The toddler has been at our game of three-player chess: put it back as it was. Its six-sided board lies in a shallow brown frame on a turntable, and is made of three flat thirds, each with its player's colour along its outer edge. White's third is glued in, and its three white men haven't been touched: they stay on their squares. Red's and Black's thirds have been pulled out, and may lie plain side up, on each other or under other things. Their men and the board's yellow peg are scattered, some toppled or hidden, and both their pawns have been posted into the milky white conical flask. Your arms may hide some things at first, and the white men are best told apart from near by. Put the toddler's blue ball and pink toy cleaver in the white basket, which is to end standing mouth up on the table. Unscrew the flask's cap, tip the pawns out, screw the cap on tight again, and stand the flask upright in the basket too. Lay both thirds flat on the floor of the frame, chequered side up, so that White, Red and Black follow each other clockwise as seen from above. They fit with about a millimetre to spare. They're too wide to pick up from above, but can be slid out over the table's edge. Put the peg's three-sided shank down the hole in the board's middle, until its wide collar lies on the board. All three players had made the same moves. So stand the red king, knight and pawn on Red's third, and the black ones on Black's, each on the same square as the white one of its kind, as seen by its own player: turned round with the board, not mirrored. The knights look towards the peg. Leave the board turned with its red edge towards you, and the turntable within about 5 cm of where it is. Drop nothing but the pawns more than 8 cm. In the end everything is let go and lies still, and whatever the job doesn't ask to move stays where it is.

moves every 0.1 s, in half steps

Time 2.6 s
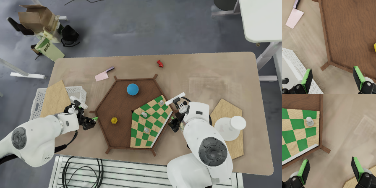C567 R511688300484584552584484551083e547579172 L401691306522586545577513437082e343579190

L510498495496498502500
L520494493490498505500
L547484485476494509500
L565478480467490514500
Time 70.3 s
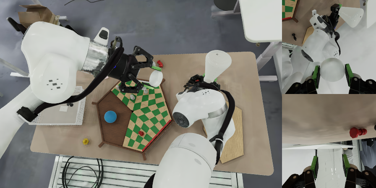C567 R550697344547556568418501557048e504602211 L492621311573568494549454574052e368589222

hold
hold
R500482500
R500466500
R507444510508508504490
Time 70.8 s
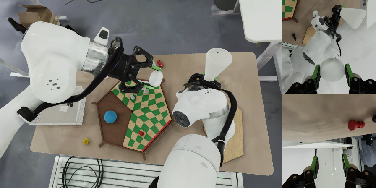C567 R550694344547555569417500556048e506599210 L492621311573568494549454574052e368589222

R513440517516516507490
R527442521529532514490
R541448516537546526490
R554448491530552534490
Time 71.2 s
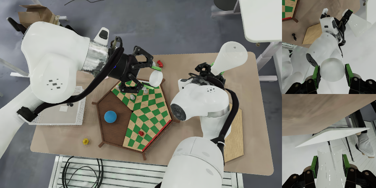C567 R557680347557548566438473573048e511595206 L492621311573568494549454574052e368589222

R554446471520550543490e558454469
R547450449507544552490e609428450
R535456444499536552490
R516470455494522540490
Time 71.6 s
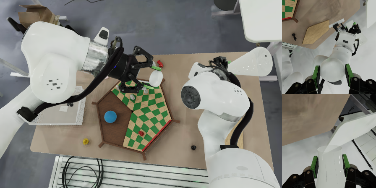C567 R566670339555565552476452585048e529585198 L492621311573568494549454574052e368589222

R506478470493512526490
R497482478493510522490
R495480474491510525490
R488472471490510533490
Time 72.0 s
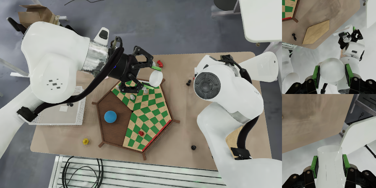C567 R566667334545577545492454588048e540581193 L492621311573568494549454574052e368589222

R486468467490510539490
R464466460483508549490
R454462456479506555490
R427452456475500563490
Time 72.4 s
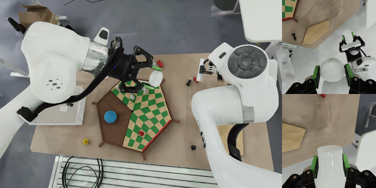C567 R559660326516593532513466593048e537580188 L492621311573568494549454574052e368589222

R411450455476496567490
R394450458474492570490
R388450462476488569490
R380450466478484569490
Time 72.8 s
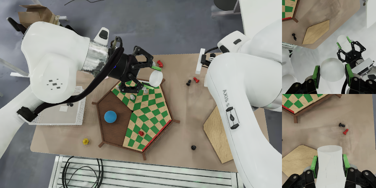C567 R537651317467594513519493598047e542580189 L492621311573568494549454574052e368589222

R380448468480484569490
R378448473484482569490
R381448476488480571490
R393448482492480565490
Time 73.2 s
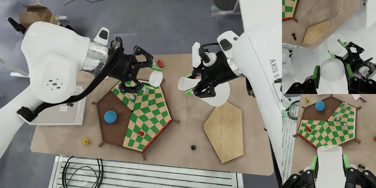C567 R515642311429571498507510599047e548581194 L492621311573568494549454574052e368589222

R403448485493482558490
R434454496498490532490
R458464500501496510490
R482476503
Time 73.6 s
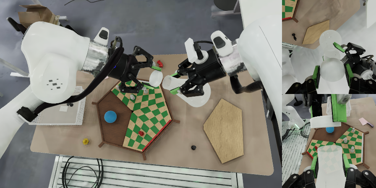C567 R501634310414550490496513599047e552582198 L492621311573568494549454574052e368589222

R490488499
hold
hold
R496494500
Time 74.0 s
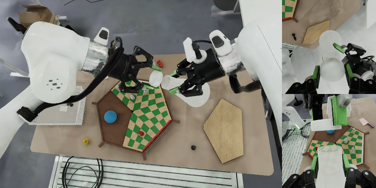C567 R500633310415551489496514599047e552582198 L492621311573568494549454574052e368589222

R496494500
R498496500
hold
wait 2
L510510499
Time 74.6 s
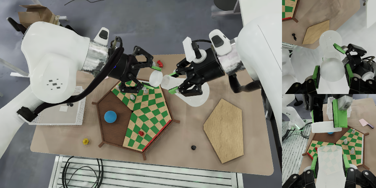C567 R500633310414550489495513599047e552582198 L492621311573568494549454574052e368589222

L518520499
L524526501
L524526503
L518516503
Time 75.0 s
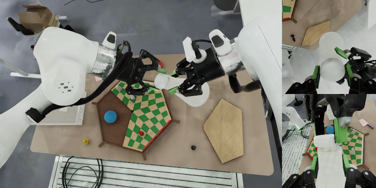C567 R500633310414550489495513599047e552582198 L496626311573568494549454574052e370590223

L514510501
L510506501
L508506502
L510508499
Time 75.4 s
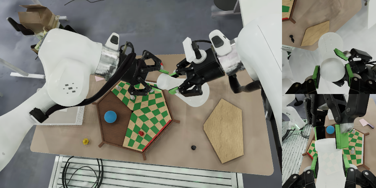C567 R500633309414550489495513599047e552582198 L498628311573568494549454574052e371591224

L510508499
L508508500
L506506500
L504504500
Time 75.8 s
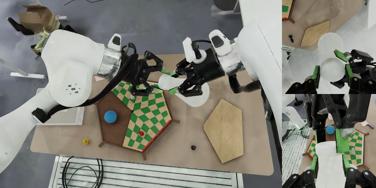C567 R500633309414551489495513599047e552582198 L499629311573568495549454574052e371591224

L504504500
L504504500
L504504500
L502504500
L502504498
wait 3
L502502500508508500490
L502502500514516499490
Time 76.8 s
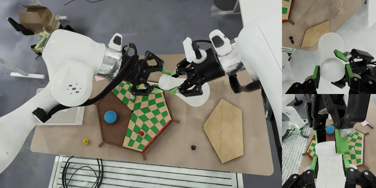C567 R500633310414551489495513599047e552582198 L499629311573568494552451570052e372591225

L502502500530530498490
L504504498544542498490
L504504500552548495490
L504502500554552493490
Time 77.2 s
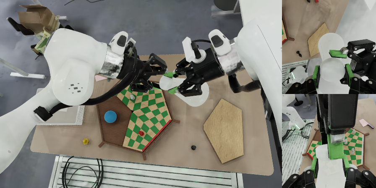C567 R500633309414550489495513599047e552582198 L500629311573569494567432531052e372592226

L502500500556554495490
L502502498556552495490
L502502498554552495490
L502500498554552495490
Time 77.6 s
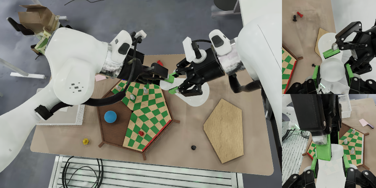C567 R500633310414550489495513599047e552582198 L500629311573569494565429474052e372592227

L498498498554552495490
L496496498556552495490
L494494498550548495490
L492492498544542496490
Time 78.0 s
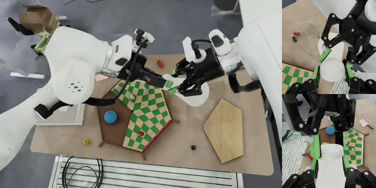C567 R500632310414550489495513599047e552582198 L500629311573569494545447428052e371593227

L492492498532532496490
R502504500 L492492498522522497490
R504504500 L492492498518518499490
R504504500 L492492498518516499490
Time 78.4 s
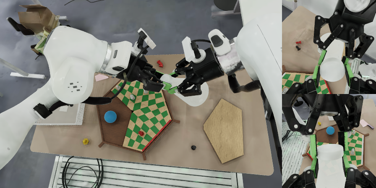C567 R499632310414550489495513599047e552582198 L500629310573569494531460414052e371593228

R504504500 L492492498518516499490
R504504500 L492492498518516497490
R504504500 L492492498518516497490
R504504500 L492490498518516497490
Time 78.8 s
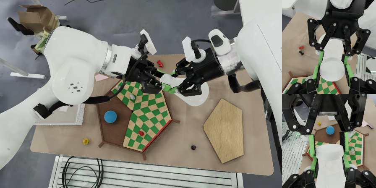C567 R500632310414550489495513599047e552582198 L500629310573568494520471406052e371593228

R502504500 L490490499516516499490
R502504498 L490488499512512499490
R502504498 L492488498506508500490
R502504498 L492488498
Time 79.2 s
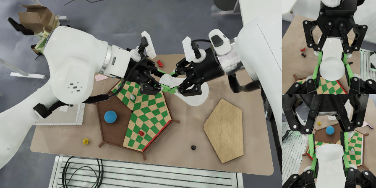C567 R500632310414550490495513599047e552582198 L499629310572569494514477404052e371593228

R502504500 L494488498
R502504500 L494488498
R502504500 L494488498
R502504500 L492488498
R502504500 L494488498
R502504500 L494488498
R502504500 L494488498
R502504500 L494488498
R502504500 L494488498
R502504500 L494488498
R502504500 L494488498
R502504500500500500515 L498494498
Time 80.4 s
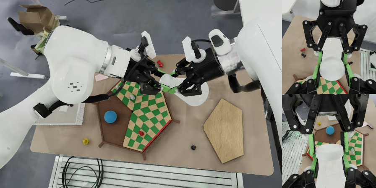C567 R500632310414550490496513599047e552582198 L499629310572569493513477404052e371593228

R504504500500500500515 L504500498
R504502500500500500515 L504498498
R498498496500498500508 L502494502
R502492496 L498492506
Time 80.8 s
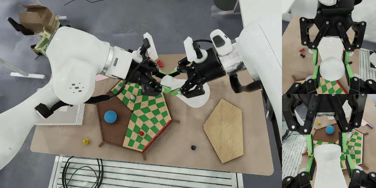C567 R501633310414551490496513599062e552582198 L500630310572569493512477404052e371593228

R514488501 L498492506
R534478502 L498494504
R542472504 L498492504
R536476502 L498496502
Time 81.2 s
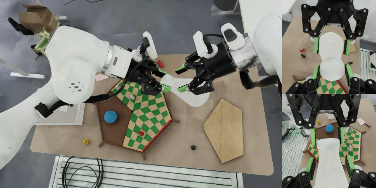C567 R508629311414551490496512599062e554582199 L500629310572569493513477404052e371593228

R524484501
R506494498
R500496498
R498498498
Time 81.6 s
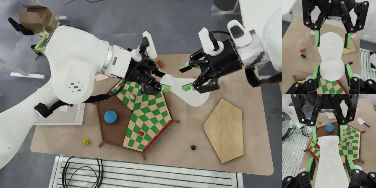C567 R510627311414551490496513599062e555583199 L500629310573568493513477404052e371592228

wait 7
R502510494492506498500 L482502501502498502490
R505520488486510495500 L464504502502496506490
R515546473471522486500 L420510502505492512490
R520562463459530478500 L390516504505490518490
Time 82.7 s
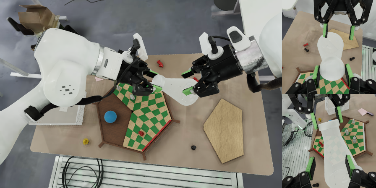C567 R512633307417555490508530595062e552582197 L489630311569572498518480404052e366589223

R522574457455536474500 L368520503505488520490
R522574457452540473500 L370518501503488522490
R524576457454544472521 L372520503503488522490
R522574457456544472521 L372520505501488522490
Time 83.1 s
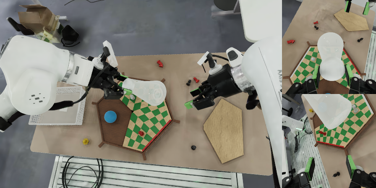C567 R516648298426567492542555572069e543580189 L462634312557582505529486405052e357582211

R524574459460546472518 L370518505501488520490
R524574459460546472509 L370518503501486520490
R524574459462550472500e456502460 L370518503499486520490
R522574459464552472500e458504460 L370518501497486520490
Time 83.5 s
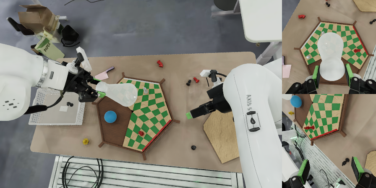C567 R521664290438579494573560533083e533580182 L435638313544589510540491409052e350580201

R524570459468552472500 L372518505497486518490
R524570457470554472500 L372516505497484518490
R524570461472556471500 L372518503497484518490
R522572461474556471500 L370516503495484518490
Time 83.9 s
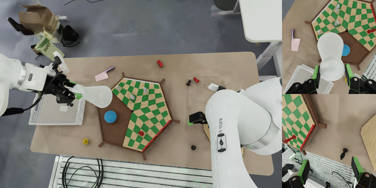C567 R526678281454589497588545487083e522583175 L408641314531594512551494414052e346579194

R524570461478556471500 L370516503495484516490
R524570461480558471500 L372516505493486516490
R524570461482560471500e444528463 L372516505493486516490
R522568461484560471500e450528467 L372516505493484516490
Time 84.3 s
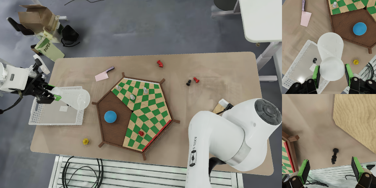C567 R531692273472596498580522444083e510589169 L381645315519598511561497421052e343579192

R524566463488562471500 L370514503493484514490
R524566461490562470500 L372514501491484515490
R522564463496560472500 L372514505491484515490
R522562467496556472500 L372516507491484515490
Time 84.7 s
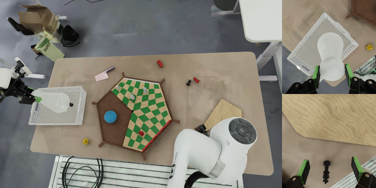C567 R534704266490599499554505416083e500595163 L357648315509599507569499428052e342579192

R517544477499540480500e467530482 L376516507489484513490
R511528485499524488500e483516489 L380514507489484511490
R508508498502512498500 L414508507492490508490
R506504498 L446504505494494506490
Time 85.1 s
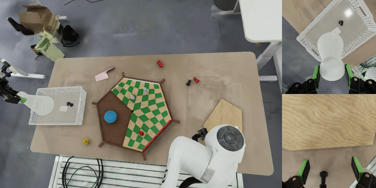C567 R537710262500600499536500407083e495600160 L333652316501600501577500436052e341579197

L482500501
L490498503
L496498502
hold
